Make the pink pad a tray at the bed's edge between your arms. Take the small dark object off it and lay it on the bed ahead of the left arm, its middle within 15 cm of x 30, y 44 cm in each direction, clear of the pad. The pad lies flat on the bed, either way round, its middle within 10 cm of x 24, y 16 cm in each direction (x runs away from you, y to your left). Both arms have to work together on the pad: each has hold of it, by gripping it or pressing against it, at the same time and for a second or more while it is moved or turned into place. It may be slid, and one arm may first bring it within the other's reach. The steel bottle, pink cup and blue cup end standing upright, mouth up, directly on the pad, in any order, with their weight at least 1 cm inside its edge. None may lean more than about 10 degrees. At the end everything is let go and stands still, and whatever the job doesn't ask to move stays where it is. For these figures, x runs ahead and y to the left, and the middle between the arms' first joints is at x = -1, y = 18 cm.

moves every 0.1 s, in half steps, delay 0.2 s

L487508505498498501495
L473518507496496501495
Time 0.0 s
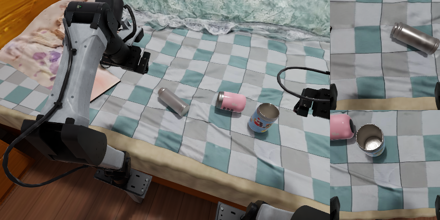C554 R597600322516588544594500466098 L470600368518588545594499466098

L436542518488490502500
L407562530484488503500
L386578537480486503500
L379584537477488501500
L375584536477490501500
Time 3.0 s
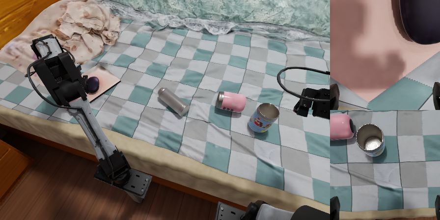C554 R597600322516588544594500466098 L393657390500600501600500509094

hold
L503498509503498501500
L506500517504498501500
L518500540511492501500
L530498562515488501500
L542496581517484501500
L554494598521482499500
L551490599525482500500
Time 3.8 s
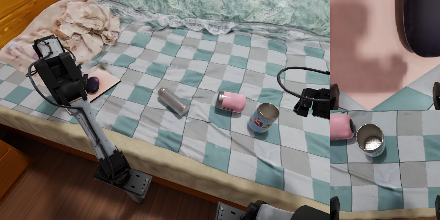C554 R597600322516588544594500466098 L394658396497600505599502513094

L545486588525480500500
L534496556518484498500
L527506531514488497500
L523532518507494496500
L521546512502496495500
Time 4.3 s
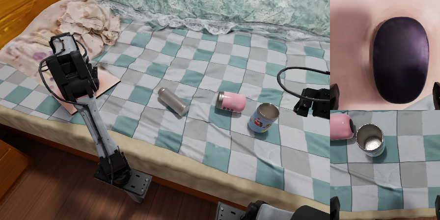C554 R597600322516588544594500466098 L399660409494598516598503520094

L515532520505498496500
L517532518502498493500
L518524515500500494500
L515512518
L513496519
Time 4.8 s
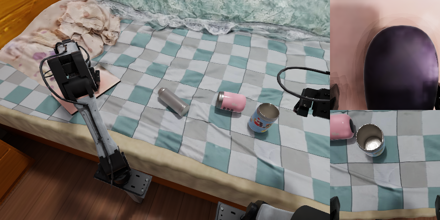C554 R597600322516588544594500466098 L399668411494598517597502522094

L513492521
L513492519
L513492519
L513492519
L513492519
L512492517
L511492513
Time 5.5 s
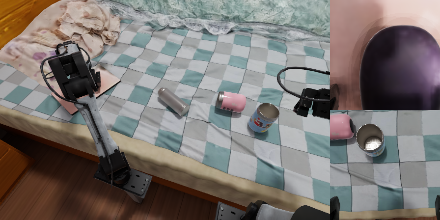C554 R597600322516588544594500466098 L399670411495598517597501522094

L507492508
L501494504
L499496498
L499496498
hold
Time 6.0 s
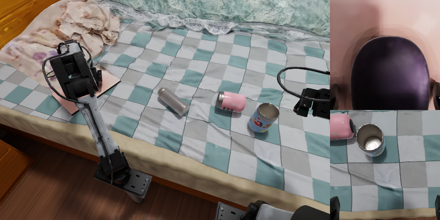C554 R597600322516588544594500466098 L401669413496598518597500522094

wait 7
L500498500500500500460
L500498500500500500460
L500486500500500500460
L499476498501500502460
L502450499501500502460
L505424502503500503460
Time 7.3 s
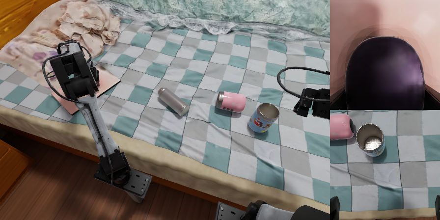C554 R597600322516588544594500466098 L401669413496598517597500522065

L534420507508504506490
L566428507510510505490
L614444499508516504490
L640464497506520504490
L652480495505520502490
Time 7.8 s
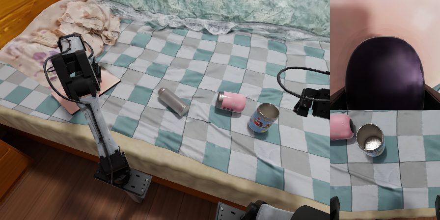C554 R597600322516588544594500466098 L409661411498599516598499519065

L653488490503518503490
L648488488503516503490
L644486489503516503490
L630494490506514504490
L616504492506510504490
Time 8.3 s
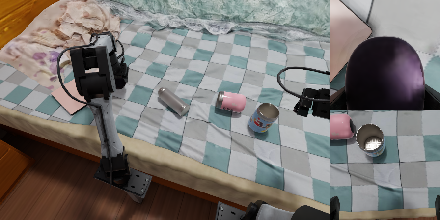C554 R597600322516588544594500466098 L447660410503599516600498498065

L575528491506504504490
L542546494506498504490
L516548490501496504490
L499544492499494504490
L496536495499496504490
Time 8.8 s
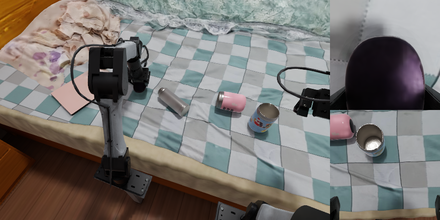C554 R597600322516588544594500466098 L465666410504598518600498491065

L493534492498496505490
L492530490496498506490
L492526490495498504490
L495524491495498504490
L495524491495498504490
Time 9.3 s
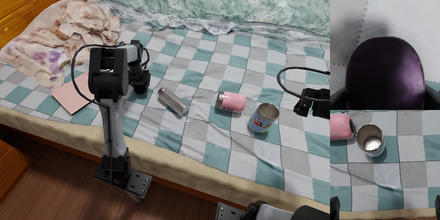C554 R597600322516588544594500466098 L465669410504598520600498493065

L495524491495498504490
L495524491495500504490
L495522491
L496514495
L497504499
hold
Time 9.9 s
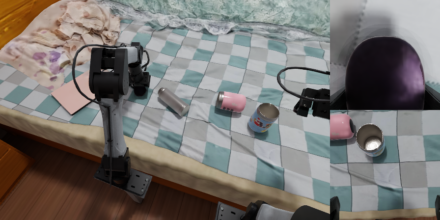C554 R597600322516588544594500466098 L465672409502598518600499493065

hold
L497502499501500502529
L499502498500500500529
L499494496500500500523
L501482497
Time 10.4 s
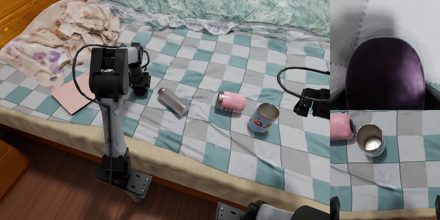C554 R597600322516588544594500466098 L464672409502598518600500493081

L501458496
L500434494
L491410510510500499500
L483388531520500497500
L449394560533502493506
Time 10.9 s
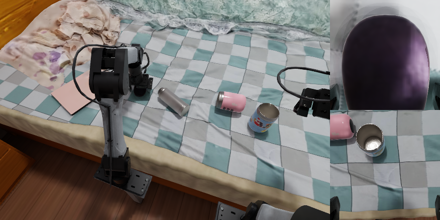C554 R597600322516588544594500466098 L464672405501599512600500493093

L414412582543504490506
L377436597548506486500
L370448601550510485500
L375458604549514483500
L382478599545518483500
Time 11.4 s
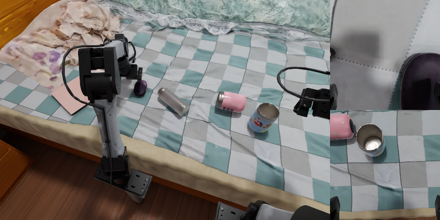C554 R597600322516588544594500466098 L448662417503595531600498495097

L385490596542520481500
L386486598546520480500
L386476600549520481500
L388472599549520481500
L404476585543518483500
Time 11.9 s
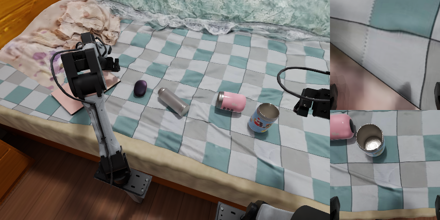C554 R597600322516588544594500466098 L420662438512582557599492491097

L423482571540518486500
L453490548528516488500
L474496530518516492500
L491500516511514496500
L494504508509512497500
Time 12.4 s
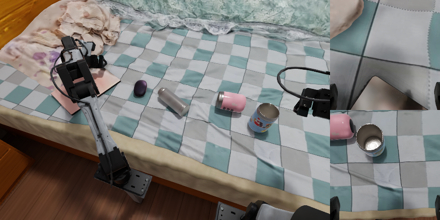C554 R597600322516588544594500466098 L401665452520567571598487484097

L492506503508510497500
L490506501506508498500
L487502500506508498500
L487504500506506498500
L490506497504506499500
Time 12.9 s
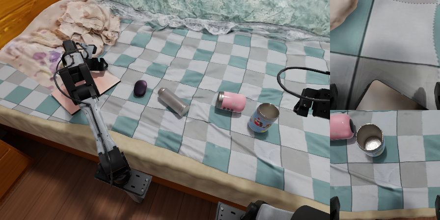C554 R597600322516588544594500466098 L402670454524567571597486479097

L490510495
L490510497
L490510497
L490510497
L490510495
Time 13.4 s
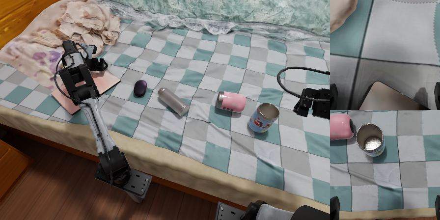C554 R597600322516588544594500466098 L401670454525566571597488478097

L490510495
L492510494
L492510496
L494510496
L494510496
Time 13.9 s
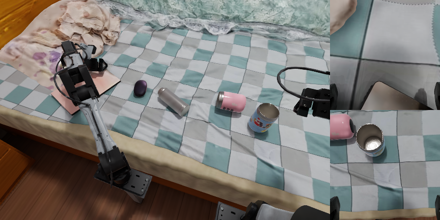C554 R597600322516588544594500466098 L401670454527564572596487476097

L496510495
L496510495
L496510495
L496510495
L497510497
L497508497
L500508494
L502508493497502499500
L510506486495508498500
L518504479494512496500
L524500477494516494500
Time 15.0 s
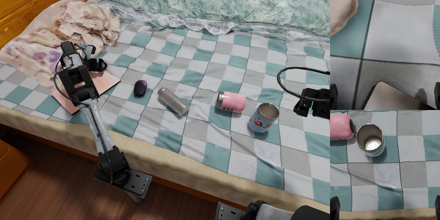C554 R597600322516588544594500466098 L400670454528564572596487475097

L533500474493518492500
L540500476495520491500
L547500478495522491500
L556500477494524489500
L560500477494524487500
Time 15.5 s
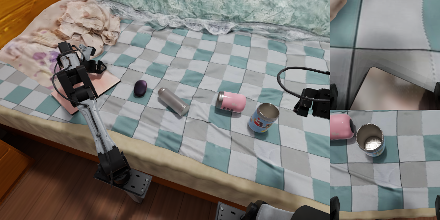C554 R597600322516588544594500466098 L401670449533566567594486468098

L562502479496524489500
L567502479498526488500
L573500473495530487500
L581498466493532486500
L580500462493532486500
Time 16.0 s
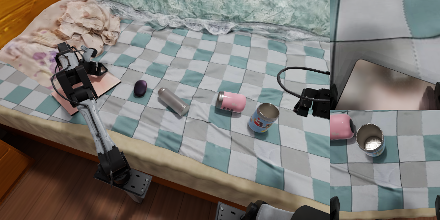C554 R597600322516588544594500466098 L405670445541567562589485458098

L578502463494530489500
L583496457490532491500
L585492452487532494500
L586490449487532498500
L586488448486534503500
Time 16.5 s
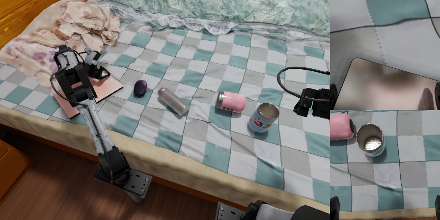C554 R597600322516588544594500466098 L411669437552568552581480444098

L588488441484536508500
L584488442485536511500
L566488458489530512500
L559492461490528514500
L555494462490526514500
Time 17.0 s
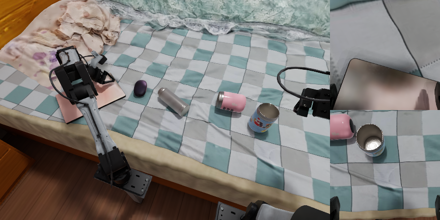C554 R597600322516588544594500466098 L421668426560571536570475433098

L556492460488524515500
L553494463487522513500
L550492466489520510500
L545488470491518510500
L542492475490514508500
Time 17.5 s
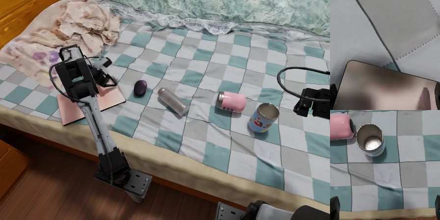C554 R597600322516588544594500466098 L425669420559576527564477426098

L536490488494512506500
L531488498498510507500
L528486503500508506500
L526484508502508506500
L526484508502508506500
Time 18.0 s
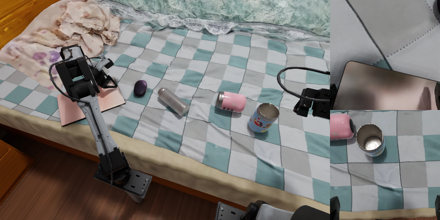C554 R597600322516588544594500466098 L426669418558578524561477424098

L526484508502508506500
L526482508502508506500
L526482508502508506500
L500500500500500500500
hold
L507500502
L506500500
L506500500
L506500500
L506500500
L504500501
L506500500
L506500500
L506500500
L506500500
L510500499
L514500497497500503500
L525498492493502504500
L535494486491502505500
L544490474488508508500
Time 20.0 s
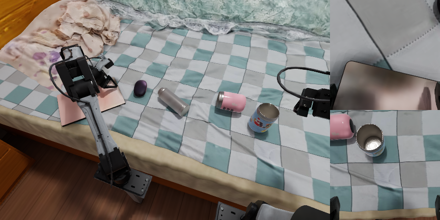C554 R597600322516588544594500466098 L426669418558578524561478424098

L555488462482514510500
L562486452480522515500
L565486444481526517500
L565486436482532521500
L563480430482536523500
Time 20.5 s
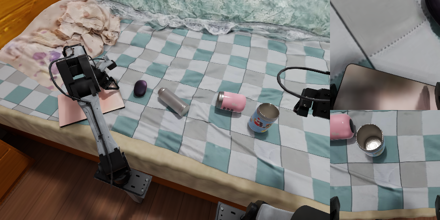C554 R597600322516588544594500466098 L430669413556581517559476423098

L559476425482538527500
L553476425484540529500
L546480423487542530500
L541476423489542529500
L537474418491540529500
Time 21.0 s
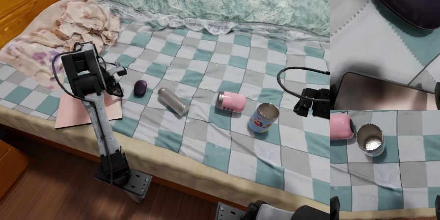C554 R597600322516588544594500466098 L439669400545589496547473416098

L533472417491538529500
L529476418494536527500
L526474428498534526500
L519474451503526520500
L518478460504522518500
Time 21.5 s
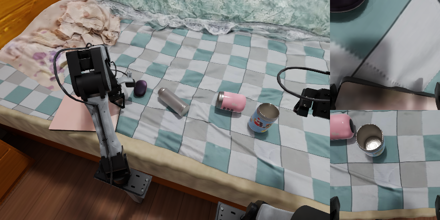C554 R597600322516588544594500466098 L444668383527594478532470410098

L517480464505520515500
L521478461505520513500
L519478470506516511500
L518474479506514506500
L518472483506512504500
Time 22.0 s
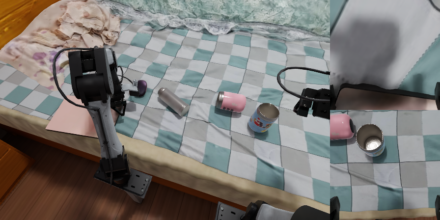C554 R597600322516588544594500466098 L445669374513595472525470408098

L518478496510510503500
L517480507513508502500
L517482513515506501500
L519484519515504499500
L518484521516504499500
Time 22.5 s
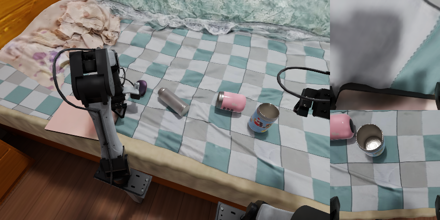C554 R597600322516588544594500466098 L445669372509595471523470407098

L520484521516504499500
L520482521516504499500
L520480521515504499500
L520478521515504499500
L500500500500500500500
hold
L504500505
L506498504
L506496504
L506494504
L506492506
L506492506
L506492506
L506492506
L506492506
L506492506
L506492506
L506492506
L506492506
L506492506
L510478516
L512462528
L509434533506498500500
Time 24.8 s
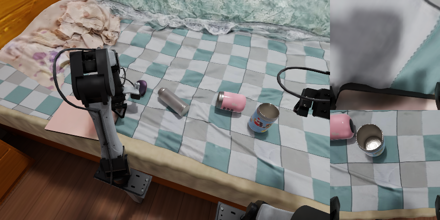C554 R597600322516588544594500466098 L445669372508595471523470408098

L506408536511494501500
L477412537517470507500
L449432536521446512500
L412454526518414517500
L391466522518394521500
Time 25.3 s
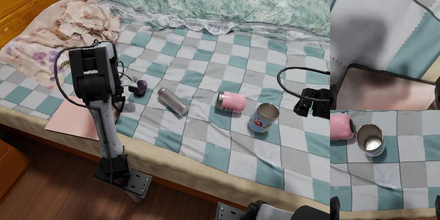C554 R597600322516588544594500466098 L443661374509594467531466411098

L383474521518382523500
L379482524517378524500
L380482526517376524500
L379482529517374526500
L378478531517374526500
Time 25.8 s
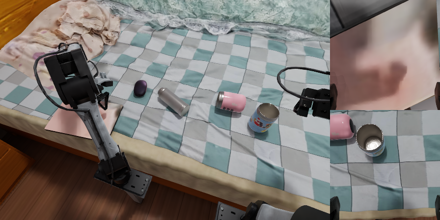C554 R597600322516588544594500466098 L416661373515596479589477461098

L376476532517372526500
L373476531518372528500
L371476529516372528500
L368472528516370528500
L365472527514370529500
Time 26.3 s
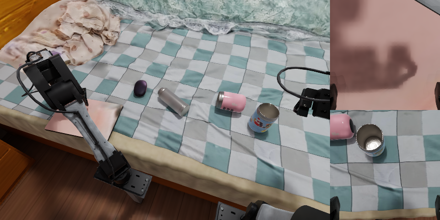C554 R597600322516588544594500466098 L392664374511599491594492532098

L371472525514376529500
L379474522514382529500
L410480520512408523500
L435484520511432520500
L463488521510460516500
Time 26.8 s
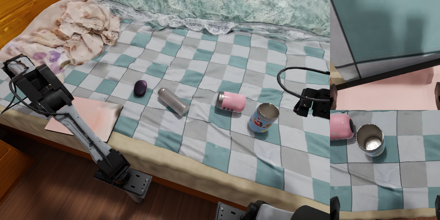C554 R597600322516588544594500466098 L366668375500600497544502590098

L479490524511478513500
L483490525511490513500
L493496517509496508500
L496496514506498506500
L498500513506498506500
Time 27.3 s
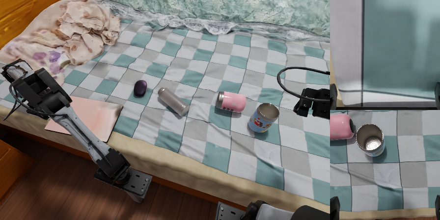C554 R597600322516588544594500466098 L360673376496600498523503597098

L500500513504498505500
L501498510
L501498510
L501498510
L501498510
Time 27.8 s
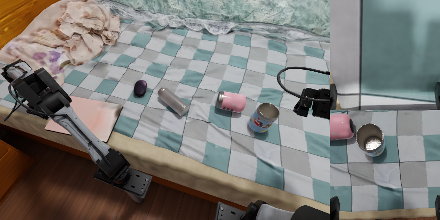C554 R597600322516588544594500466098 L359673377495600500522501598098

L501498510
L501498510
L501498510
R498502501500498500500 L505498509
R496508499500496500500 L509498508500500500500
R489520499497490499500 L520496502500500494500
R483530499495484498500 L529494499498502488500
R474534498494476496500 L542492498497502486500
R466540499496468493500 L549492500499504485500
R458550500493460492500 L558490502502506489500
R451558498491454492500 L574488500503508490500
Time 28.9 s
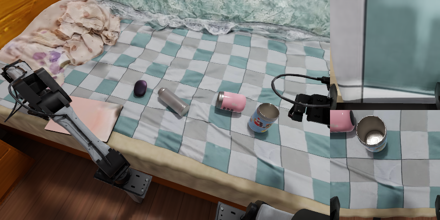C554 R595606321513590542596499472098 L362673375499600498521502598098

R447564499489450493500 L577484503505510496500
R445566500489446493500 L586480504503512497500
R443566500491444492500 L598476509503514497500
R442566498491444492500 L601478512503516497500
R444566496491446492500 L605476511505516496500
